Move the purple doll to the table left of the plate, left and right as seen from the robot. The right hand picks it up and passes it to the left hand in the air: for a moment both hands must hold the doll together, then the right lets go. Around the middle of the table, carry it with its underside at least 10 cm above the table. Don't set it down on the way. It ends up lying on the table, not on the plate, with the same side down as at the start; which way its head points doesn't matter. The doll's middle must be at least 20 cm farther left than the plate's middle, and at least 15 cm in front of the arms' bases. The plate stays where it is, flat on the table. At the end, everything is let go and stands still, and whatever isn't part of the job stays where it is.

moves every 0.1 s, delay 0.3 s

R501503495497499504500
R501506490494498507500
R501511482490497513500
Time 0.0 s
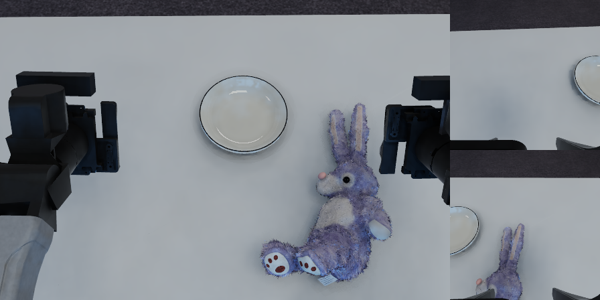C564 R570672333500568573600499501075 L445673334500568573600502499074

R500516475485495517500
R498521470482493520500
R494523467480491522500
R492525466480490523500
R490524464479490524500
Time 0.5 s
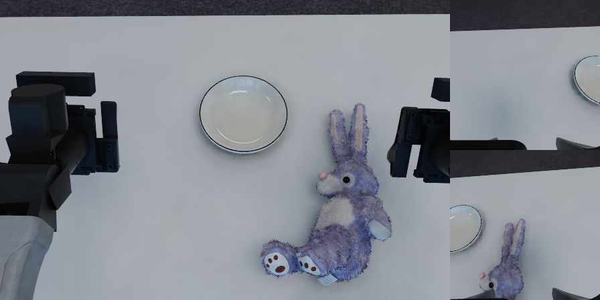C564 R572672330492571570599510501074 L445673334500568573600502499074

R490522464480490524500
R490518466482490523500
R489512473486492518500
R489509476488492517500
R490507479490493515500
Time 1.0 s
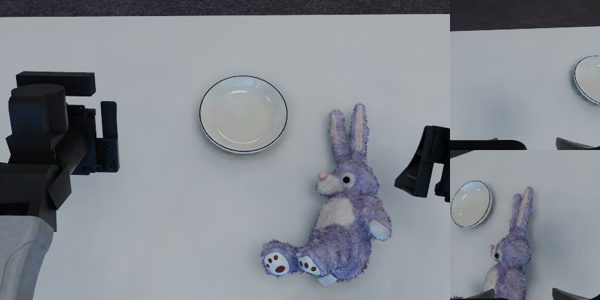C564 R574680320470580552594535501074 L445673334500568573600502499074

R494507481490495514500
R494507482491496513500
R494505486493496510500
R494504487494496509500
R495504488493497509500
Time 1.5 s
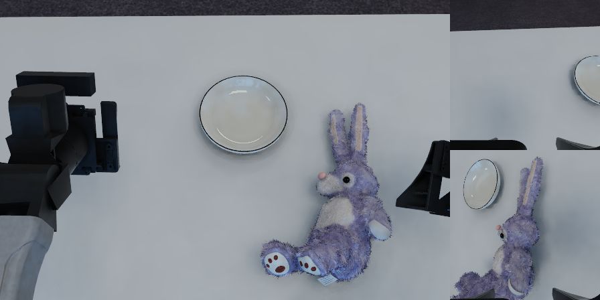C564 R574683313454579540587550501074 L445673334500568573600502499074

R497505487492497510500
R497505488493498510500
R497503490495498508500
R496501493496499506500
R495501495497499505500
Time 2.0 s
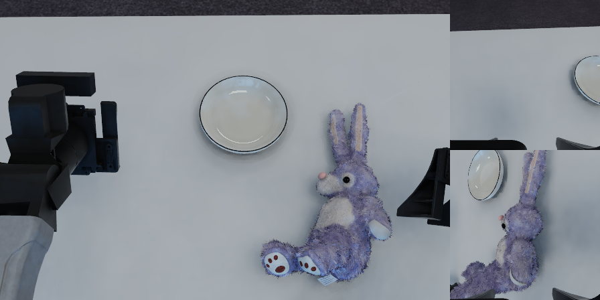C564 R573685310447578534583556501074 L445673334500568573600502499074

R496501496497499504500
R496501497497499504500
R497502497497500504500
R497501497497500504500
R497501497497500504500
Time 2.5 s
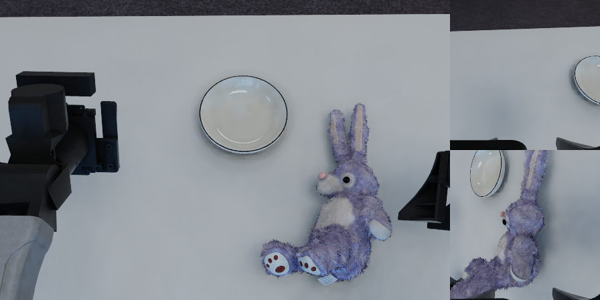C564 R573685309444576532581559501074 L445673334500568573600502499074

R497501497497500504500
R497501497497500504500
R497501497497500503500
R498501498498500503500
R499501499
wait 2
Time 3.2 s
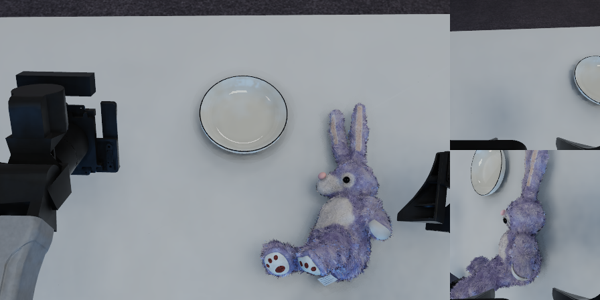C564 R573685308443576530580560500074 L445673334500568573600502499074

R492511502
R484521506
R479529509
R478528510
R483521512502502499500
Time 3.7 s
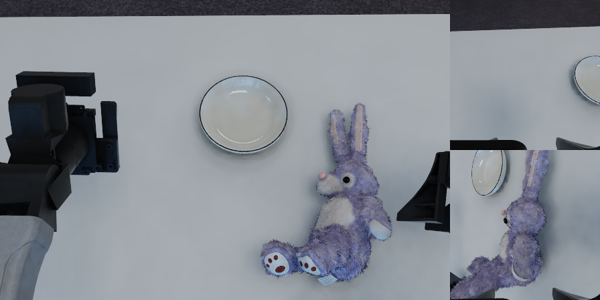C564 R572687308442575530579561499074 L445673334500568573600502499074

R488516513504502498500
R491511510504502498500
R492509508503502498500
R493509505
R492509504
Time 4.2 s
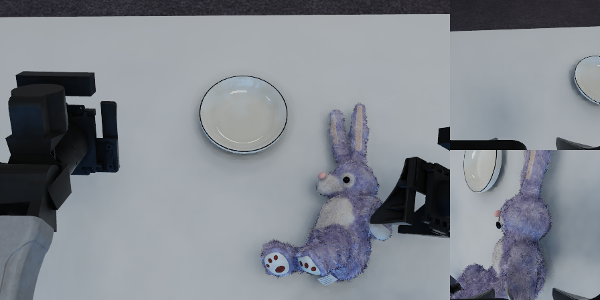C564 R565696311440575528578562498074 L445673334500568573600502499074

R493509503
R493509503
R493509502
R494508501
R496506500
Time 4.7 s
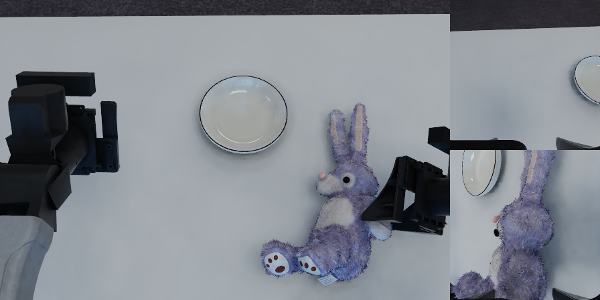C564 R563699313441575529578562499074 L445673334500568573600502499074

R498504500
R498503499
R498503498
R498503497
R499502498
